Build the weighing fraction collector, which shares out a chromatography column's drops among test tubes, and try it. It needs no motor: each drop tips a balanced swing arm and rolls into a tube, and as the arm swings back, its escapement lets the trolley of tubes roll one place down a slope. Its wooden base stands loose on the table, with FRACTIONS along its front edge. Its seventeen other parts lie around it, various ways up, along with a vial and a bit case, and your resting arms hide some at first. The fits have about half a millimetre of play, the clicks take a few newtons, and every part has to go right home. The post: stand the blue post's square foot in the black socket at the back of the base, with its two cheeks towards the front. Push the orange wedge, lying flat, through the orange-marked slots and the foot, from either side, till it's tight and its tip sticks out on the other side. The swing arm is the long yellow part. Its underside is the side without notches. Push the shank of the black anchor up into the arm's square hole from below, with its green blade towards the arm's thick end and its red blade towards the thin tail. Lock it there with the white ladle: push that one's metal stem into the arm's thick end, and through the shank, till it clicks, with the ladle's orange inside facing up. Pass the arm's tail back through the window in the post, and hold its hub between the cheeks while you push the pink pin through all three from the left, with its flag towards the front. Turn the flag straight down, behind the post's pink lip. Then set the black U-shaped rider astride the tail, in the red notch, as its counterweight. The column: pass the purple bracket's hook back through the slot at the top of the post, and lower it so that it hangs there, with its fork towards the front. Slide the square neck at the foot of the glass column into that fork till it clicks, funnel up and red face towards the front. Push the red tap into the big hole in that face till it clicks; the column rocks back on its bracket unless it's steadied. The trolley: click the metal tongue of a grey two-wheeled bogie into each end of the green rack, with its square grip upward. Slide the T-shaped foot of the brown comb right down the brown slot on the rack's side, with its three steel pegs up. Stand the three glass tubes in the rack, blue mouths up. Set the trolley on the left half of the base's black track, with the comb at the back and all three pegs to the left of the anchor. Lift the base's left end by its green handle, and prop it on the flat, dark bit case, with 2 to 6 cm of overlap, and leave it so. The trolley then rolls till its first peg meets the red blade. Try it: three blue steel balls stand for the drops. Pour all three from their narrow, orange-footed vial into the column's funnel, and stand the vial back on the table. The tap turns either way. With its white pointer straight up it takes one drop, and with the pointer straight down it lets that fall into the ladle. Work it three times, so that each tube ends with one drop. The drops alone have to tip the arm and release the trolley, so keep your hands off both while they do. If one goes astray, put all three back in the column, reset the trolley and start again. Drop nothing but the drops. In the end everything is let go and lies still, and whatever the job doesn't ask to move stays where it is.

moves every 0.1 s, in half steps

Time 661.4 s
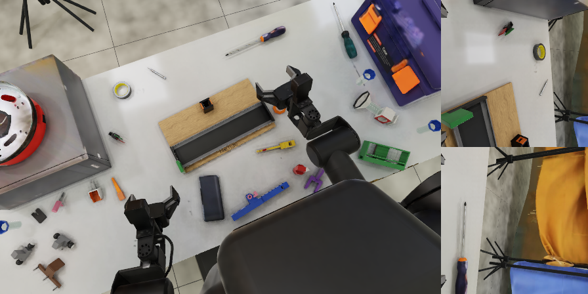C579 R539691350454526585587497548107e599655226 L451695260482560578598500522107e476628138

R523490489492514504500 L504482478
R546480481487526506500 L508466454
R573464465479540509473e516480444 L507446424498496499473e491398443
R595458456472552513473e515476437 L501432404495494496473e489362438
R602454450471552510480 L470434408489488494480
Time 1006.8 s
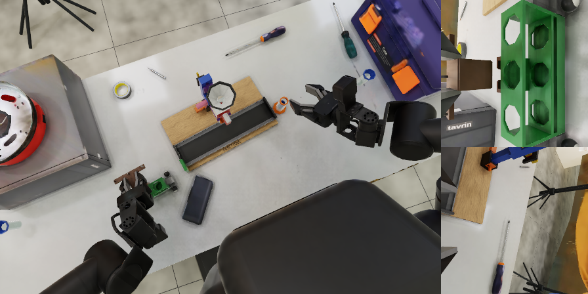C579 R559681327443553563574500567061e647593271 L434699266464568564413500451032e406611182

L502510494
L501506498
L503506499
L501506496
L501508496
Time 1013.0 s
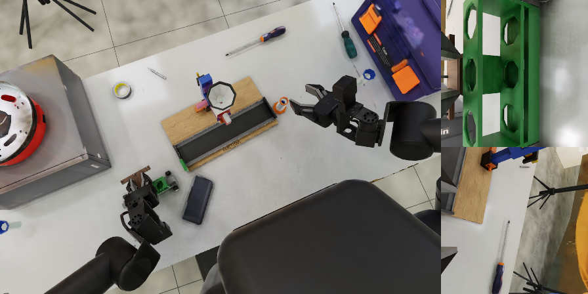C579 R559681327443553563574500567061e647593271 L435709267464568563413500451032e408618184

L500506496
L500506496
L500506496
L500506496
L500506496
L500506496
L500506496
L500506496498498499517
L500506496498498499517
L500506496498500499515
L501504498498500499505
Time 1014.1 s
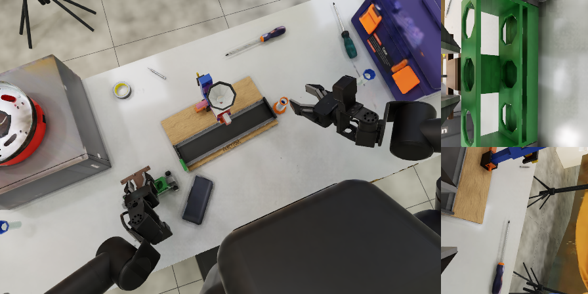C579 R559681327443553563574500567061e647593271 L435710266464569563413500450047e408619184

hold
hold
hold
R526506505500504500500 L503490491
R552510510500510500500 L509478482
R590524516501516498500 L519464473502494490500
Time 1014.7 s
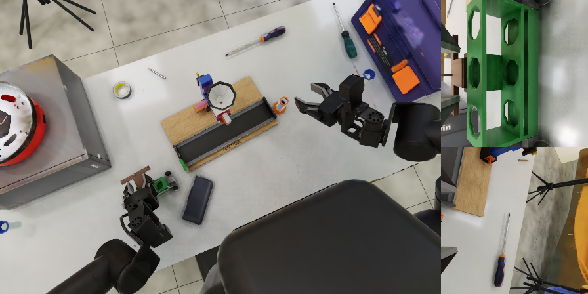C579 R565682329445552566577500564061e648592270 L436707264464569562414501449047e408616183

R609532517501520498495 L525456467503486480500
R622538517499522497495 L520462482507474464513
R620536516499520497500 L514472497509464452513
R621534519501520498500 L507472509512462451509
R619532518501522498500 L507476511512462451500
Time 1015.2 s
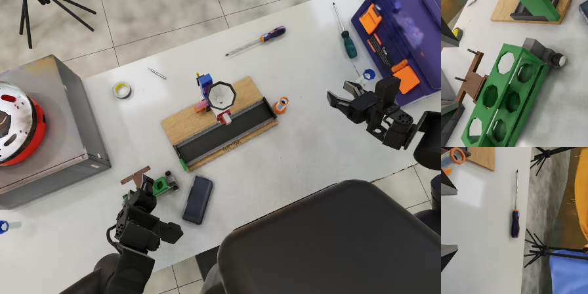C579 R591689334457550575587500550056e649591268 L440699262473576559434530431060e406610179

R616534515501520498500 L503478514510462450500
R612534514500520500500 L505478517510462450500
R616536515499520497500 L501476520512462451500
R612534515499518497500 L501476520512464451500
R603528515501518498500 L499478519511464457500
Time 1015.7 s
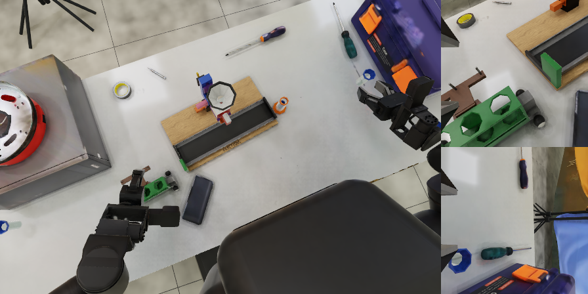C579 R624697340473550582595500531056e648596268 L441694265491580559489558419060e404603179

R594526511501516498500 L498476523511466459500
R567522508500512500500 L501478522511468457500
R547516505500508500500 L495476526513466460500
R522508499 L495478526510464455500
R508504496 L494478528511462453500
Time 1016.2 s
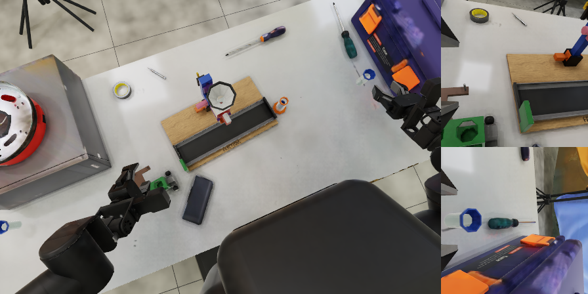C579 R637700342480549585597500523056e647600269 L443690270505576565541558429060e402596179

L488478527512462455500
L491482524511462453500
L489486524511462453500
L492486523511462453500
L493490519509460452500
